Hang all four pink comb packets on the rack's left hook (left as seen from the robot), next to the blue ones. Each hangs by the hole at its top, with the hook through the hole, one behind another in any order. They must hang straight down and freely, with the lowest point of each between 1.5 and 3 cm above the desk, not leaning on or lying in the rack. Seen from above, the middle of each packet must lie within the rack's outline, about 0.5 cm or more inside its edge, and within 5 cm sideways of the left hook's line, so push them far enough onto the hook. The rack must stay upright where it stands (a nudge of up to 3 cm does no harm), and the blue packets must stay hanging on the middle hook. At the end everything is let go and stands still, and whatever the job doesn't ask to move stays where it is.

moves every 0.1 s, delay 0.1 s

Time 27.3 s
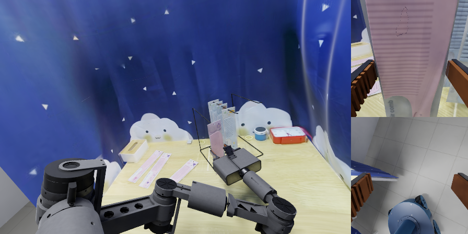C524 R610548168545583534515530406068 L517609394466499594594500534059 E556532

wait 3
L501500497
L502500494
L499502490
L496503487
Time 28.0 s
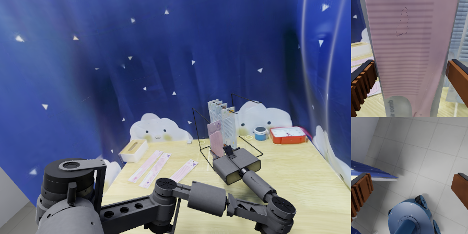C524 R610548168545583534515530406068 L517610394466499594594500534059 E556532

L496502496
L499500505
L501500505
L500500504
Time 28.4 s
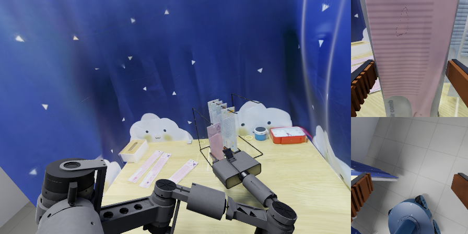C524 R610548168545583534515530406068 L516611392466500594594501534059 E556532

hold
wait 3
L500500496
L499499492
L500499497
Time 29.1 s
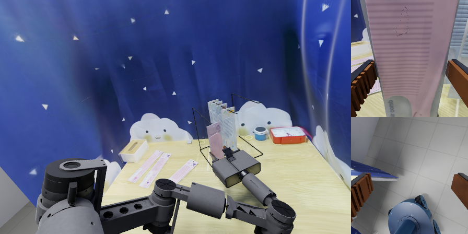C524 R610548168545583534515530406068 L516610392466500594594501534059 E556532

L500500505
L500500505
L500500502
hold
